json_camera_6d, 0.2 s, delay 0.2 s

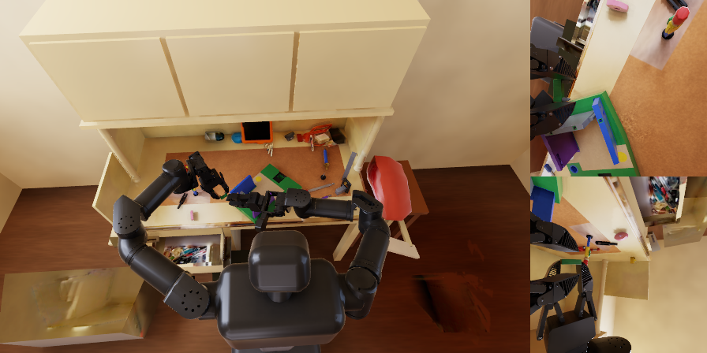R -152 103 1247, -93 -5 35, -27 -54 -80, 32. L -192 76 1270, 27 53 80, 82 -56 9, 33. Camera 1249, -1 -55 -83
{"right": {"position": [-0.152, 0.103, 1.247], "rotation": [-0.227, 0.843, -0.487, -0.273, -0.536, -0.799], "gripper": 0.032}, "left": {"position": [-0.192, 0.076, 1.270], "rotation": [-0.497, -0.639, 0.587, 0.824, -0.560, 0.088], "gripper": 0.033}}

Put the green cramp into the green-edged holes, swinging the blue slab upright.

{"right": {"position": [-0.173, 0.101, 1.257], "rotation": [-0.231, 0.843, -0.486, -0.274, -0.536, -0.799], "gripper": 0.031}, "left": {"position": [-0.192, 0.077, 1.270], "rotation": [-0.496, -0.639, 0.588, 0.824, -0.559, 0.087], "gripper": 0.000}}
